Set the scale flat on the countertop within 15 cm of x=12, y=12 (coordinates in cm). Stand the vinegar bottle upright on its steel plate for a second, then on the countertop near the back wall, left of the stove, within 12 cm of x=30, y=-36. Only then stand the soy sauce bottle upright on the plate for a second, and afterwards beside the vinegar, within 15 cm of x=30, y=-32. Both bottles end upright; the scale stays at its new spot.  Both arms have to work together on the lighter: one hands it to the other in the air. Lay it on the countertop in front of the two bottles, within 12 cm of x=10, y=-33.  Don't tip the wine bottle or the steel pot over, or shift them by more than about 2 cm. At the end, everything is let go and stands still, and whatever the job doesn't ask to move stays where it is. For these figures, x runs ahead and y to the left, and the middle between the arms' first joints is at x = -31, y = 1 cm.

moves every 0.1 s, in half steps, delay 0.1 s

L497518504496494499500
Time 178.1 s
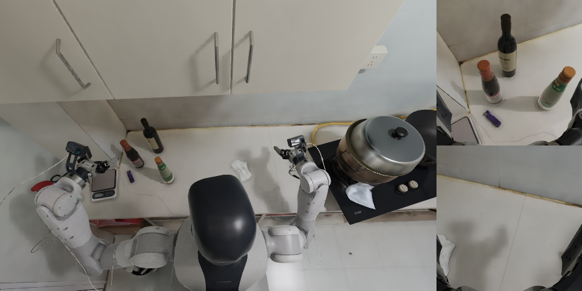C560 R576742394472525593596499530127e591791293 L381702361533529590594499466126e371752266

L495536507492488499500
L496566514486480498494
L493586517482472497494e516514452
L495606519480468499476e517510440
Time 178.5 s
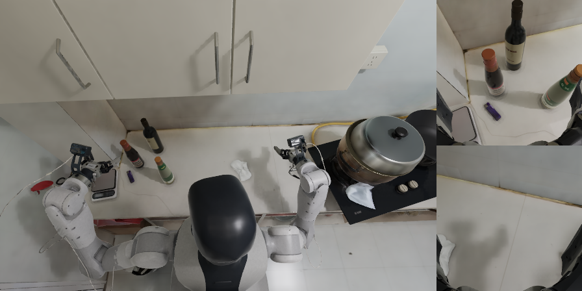C560 R576742394472525593596499530127e591791293 L379713364520536591598495480122e373755262

L491622519478466501478
L497626520478468499468
L497626520478468499478
L497626520480472501470e501482468
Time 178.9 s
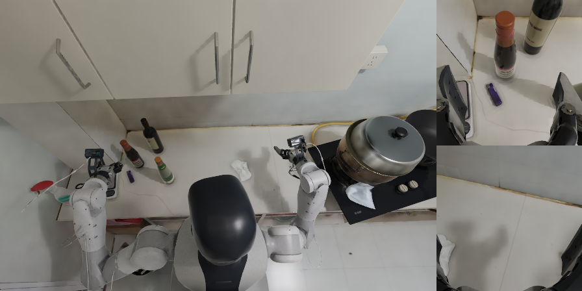C560 R576742394472525593596499530127e591791293 L375734368498547588600494505089e375756254

L499628520480474501480e493474477
L494630513476474498470
L494628511474476496479
L487626504469478493482
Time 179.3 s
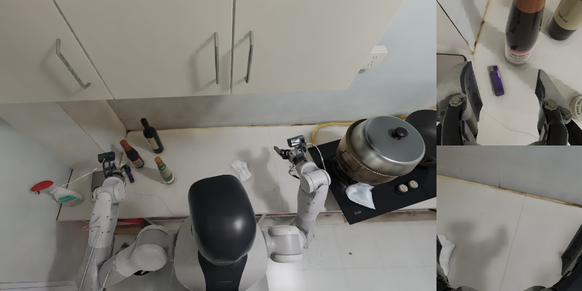C560 R576742394472525593596499530127e591791293 L373762372479561576595496530048e374751252

L484626496465480491492
L483608493471482493500
L487592494475486494500
L494564497483490495500
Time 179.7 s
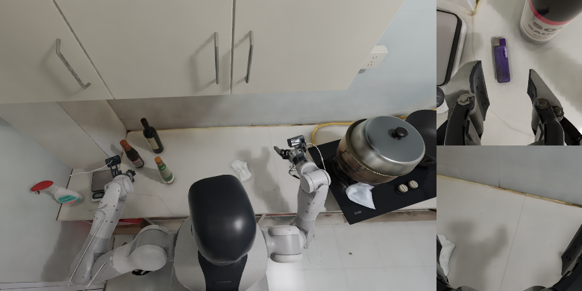C560 R576742394472525593596499530127e591791293 L370785371474577558590498543041e370746257

L496544499490492498500
L500520502
L500506500
Le502508498
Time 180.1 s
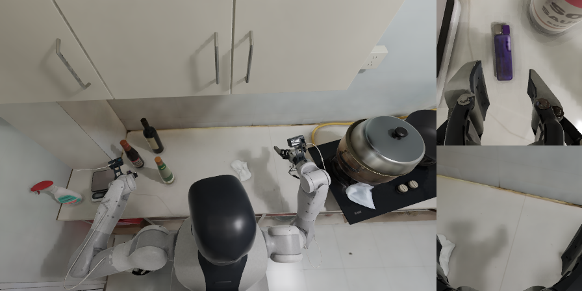C560 R576742394472525593596499530127e591791293 L370791370473580553589500546041e368745261

hold
hold
hold
hold
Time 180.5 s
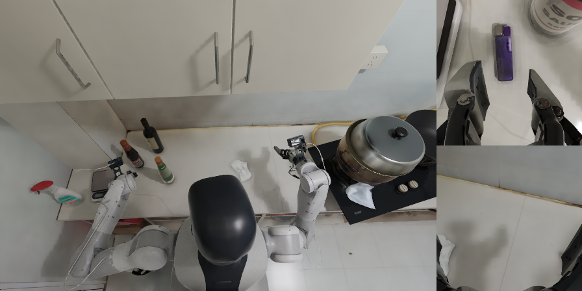C560 R576742394472525593596499530127e591791293 L369791370473580554589500546041e369746260

L493512503
L487524504502498502500
L486540502
L490548502502498500500
L494542501
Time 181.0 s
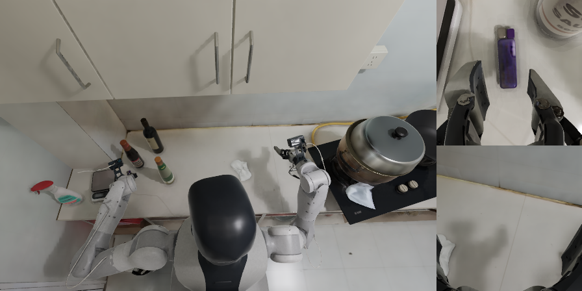C560 R576742394472525593596499530127e591791293 L367797372471578555588500547041e370748260

L498532498
L500516500
L500506500e506514501
Le506512501
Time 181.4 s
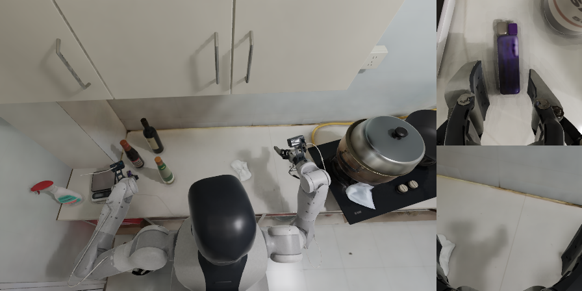C560 R576742394472525593596499530127e591791293 L367801371471579555588500547041e371750260

hold
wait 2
L500502500
L500506500
L500510500
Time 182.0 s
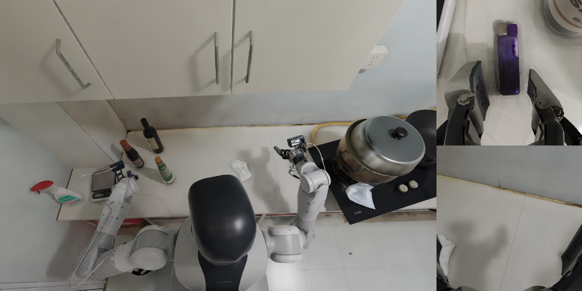C560 R576742394472525593596499530127e591791293 L367802371471579555588500547041e371751260

L500512500
L500510500
L500510500
L500508500
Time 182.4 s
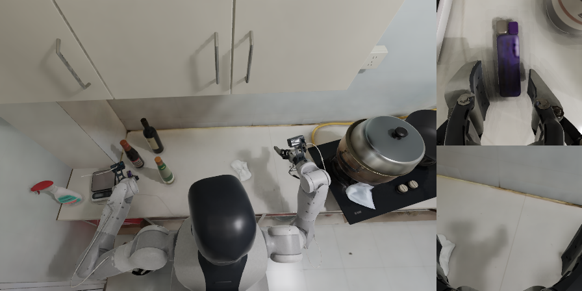C560 R576742394472525593596499530127e591791293 L367803372471578555588500547041e372752260

L502510498e508518499
L500500500
L500500500500500500500
hold
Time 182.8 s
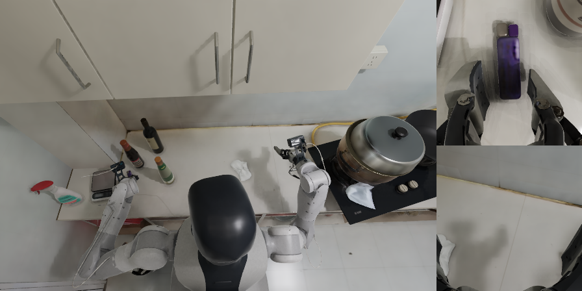C560 R576742394472525593596499530127e591791293 L366803372471578555588500547041e373754260

hold
hold
L500500498
L500500498500500500460
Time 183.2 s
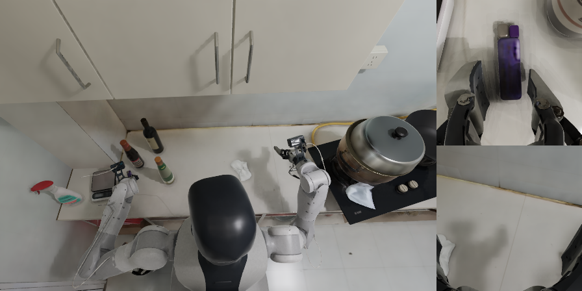C560 R576742394472525593596499530127e591791293 L366803372470578555588500547041e373754260

L500500500500500500460
L502500500500500500473
L502500500500500500478
L500500500500500500478
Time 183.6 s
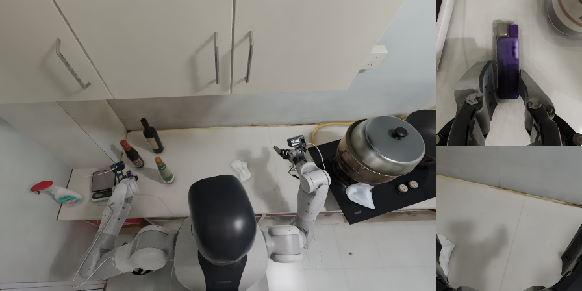C560 R576742394472525593596499530127e592790293 L366803372470578555588500547023e373754259

L500500500500500500478
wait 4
L500492500
L500484500
Re534484475 L503462492501502492490
Re545480469 L507448483502506486490
R502508500 L513450466503506480490
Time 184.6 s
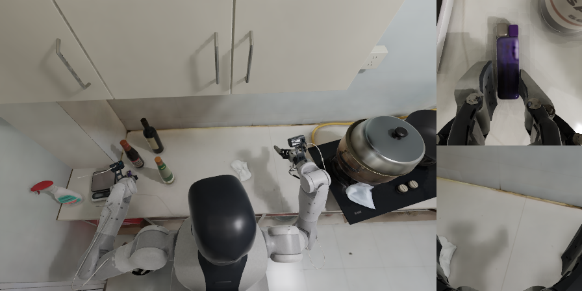C560 R576741394472525593596499529127e594789291 L368797370477580556589495544023e374754256

L522464447502506476490
Re532482477 L531480420498506471490
Re539478472 L540492401497506467490
R486508498493494503500 L557498391498510463490
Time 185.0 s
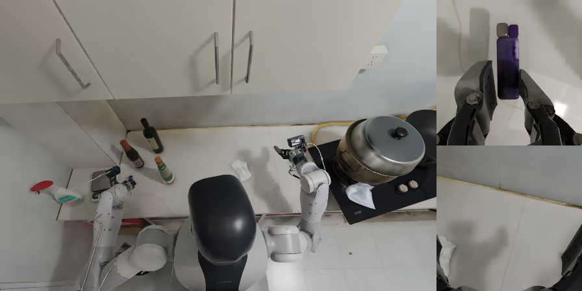C560 R576742394472525593596499530127e598787289 L376793355499583555589476539023e381757244

R470510497491488509500 L571498392500516462490
R454510497486480512492 L592490413507522465490e566492415
R442514495481474517492e543464499 L607482436515526468490e558480424
R438514496479470521477e549458499 L616480457518532472490
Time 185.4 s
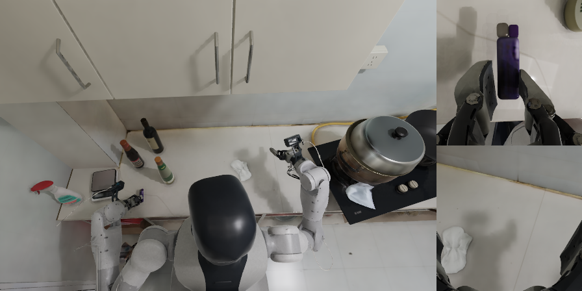C560 R566744393455530584589511543120e601785291 L397791337531576557584450521023e394760228

R438522496474468522481 L619476478522532473490
R442520497474468524475 L624470497526534476490e523498481
R445514500474470526484e530464517 L625470505528534476490e507496491
R447510500473472528480e532460515 L628470508526534476490
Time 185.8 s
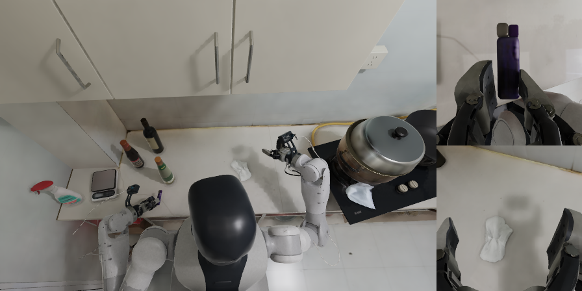C560 R552747391430533563571536561089e604780295 L422785335558557558574434490023e401761223

R453514501474472526487 L629466516526532476490
R448514498473476530481 L625460527524528473490
R443514499472482536487e496498514 L620460533523524471490
R436516496474490540480e491512493 L615458540519518471490
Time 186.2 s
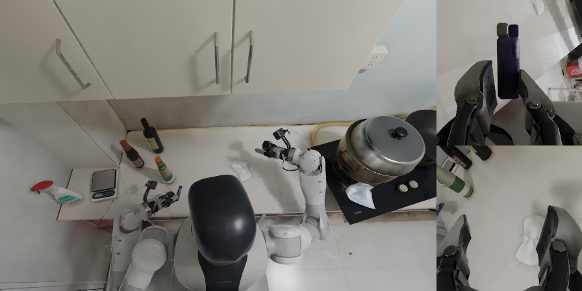C560 R539749389412524541547560565066e604779299 L447777340578533553556425464023e401767230

R434524496471498542486 L612458546513514470490
R429526489471508544491 L609454553509508467490
R429528489473518542500 L606452561506504462490
R426528484475520541500 L602452572502498460490
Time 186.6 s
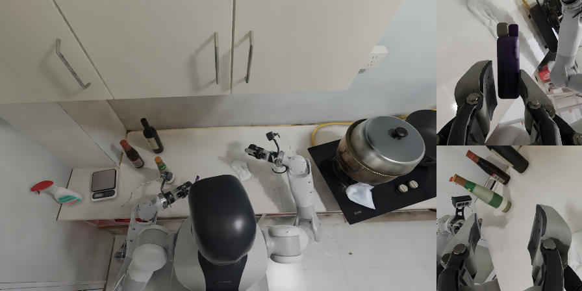C560 R526751388409506540529579554052e597785296 L467770350585513551538418457023e403777242

R423528486474520540500 L596452584496494459490
R419526487476514537500 L584454582494492461490
R419522489479510533500 L571460578492492462490
R438518494482506522500 L548474558492494472490
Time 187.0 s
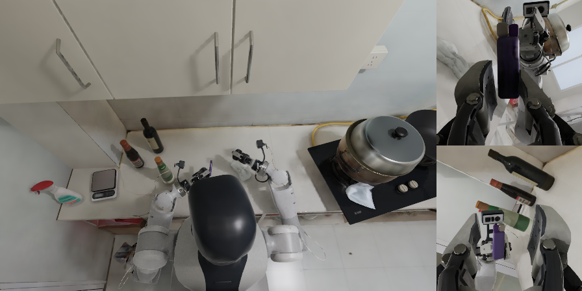C560 R506752385416484551507592540051e582796286 L486760368582488556513408462023e416788258

R456518495486502512500 L532484543495496483490
R485516504491502505500 L515492523497496491490
R499518504492502501500 L505496507
R509518507494504499500
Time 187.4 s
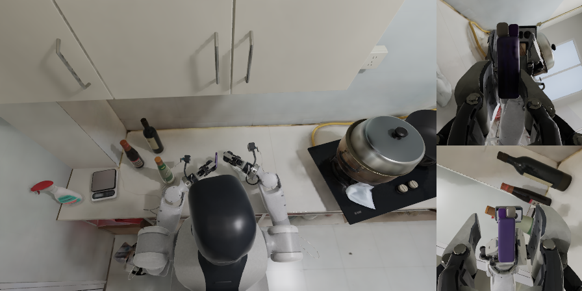C560 R500753384416481551502593537051e576799285 L490758374579483558506407465023e423791264

R509516505494504499500
R509516505494504499500
R509516505494504499500
R506512503
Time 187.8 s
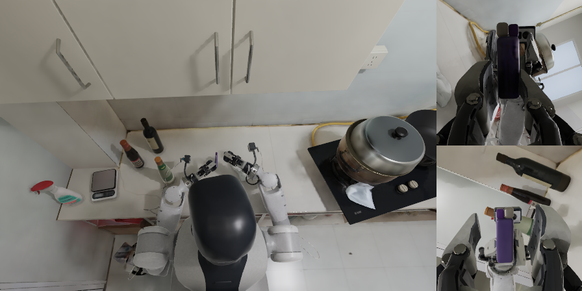C560 R500754385417482552502593535051e576799284 L490758374579483559506407465022e423791264

R504508503
R502504500
hold
hold
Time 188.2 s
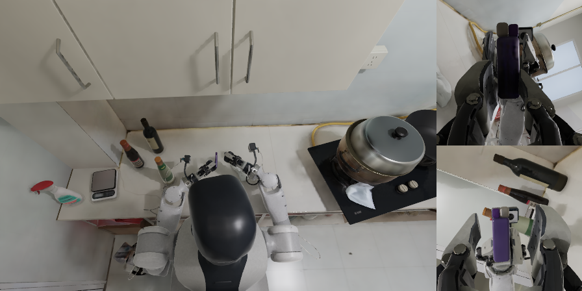C560 R501754385417483553502594534051e576799284 L490758374579483559506407465022e423791264

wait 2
R486498500
R472496500
R458492500
R452488499
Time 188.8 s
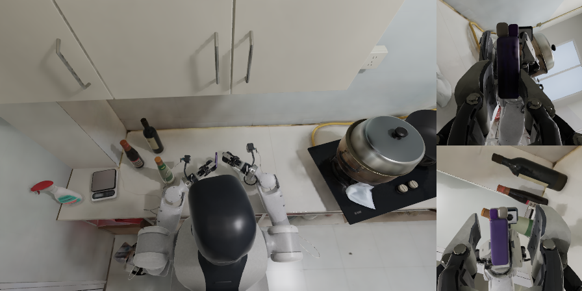C560 R496754385417483553503594534051e575799285 L490758374579483559506407465022e423791264

R458490498502498500500
R468490499
R484494502502498500460
R494496501500498500460
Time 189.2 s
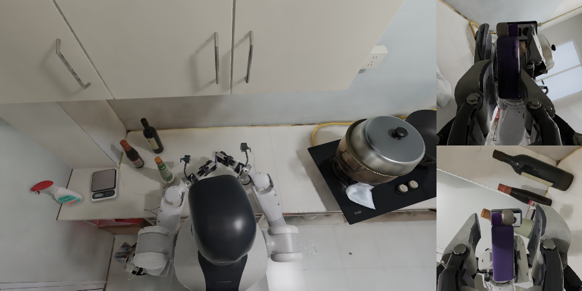C560 R490753385417483552503594535038e572800287 L490758374579483559506407465022e423791264

R498498502500500500463
R498498500500500500478
R500498500502500500478
R500498500502500500478
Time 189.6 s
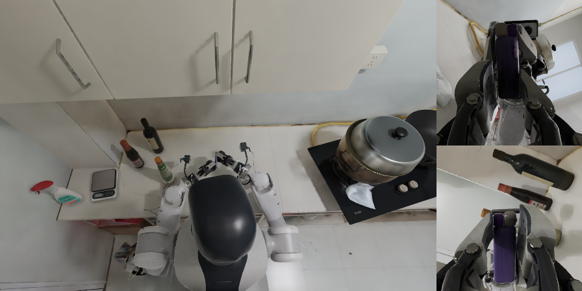C560 R490753385416483552503594535023e572800288 L490758374579483559506407465022e423791264

hold
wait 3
L500500500500502500539
L500500500500502500539
L500500502502500500532
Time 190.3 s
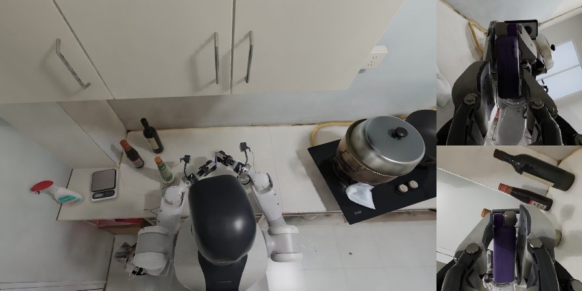C560 R490753385416483552503594535023e572800288 L490757374579483558506406465047e423791264

L500500500500500500513
hold
hold
hold
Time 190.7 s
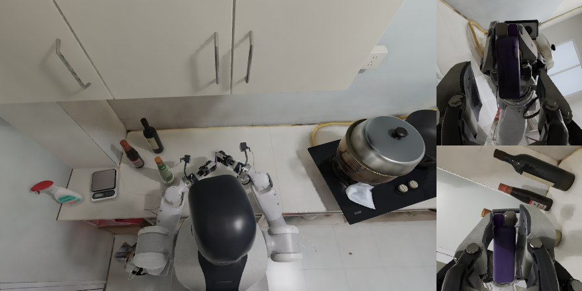C560 R490753385416483552503594535023e572799288 L490758374579483558506406465059e423791263

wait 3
R508500499 L492502499
R516500500 L484502496
R540508502498502490490 L460506484505496509500
R561514501497502477490 L441508473508492515500
R576524504499502465490 L436514456517486523500
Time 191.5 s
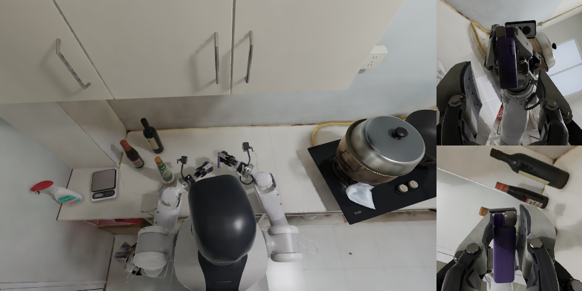C560 R496755385415490552510594534023e578797288 L483758371579485560511408462059e419789257

R582532507499502457490 L438518442524482530500
R580536508497502453490 L433522439525480532500
R573538509497502451490 L426522442528480531500
R571540509497502451490 L404526451524478530500
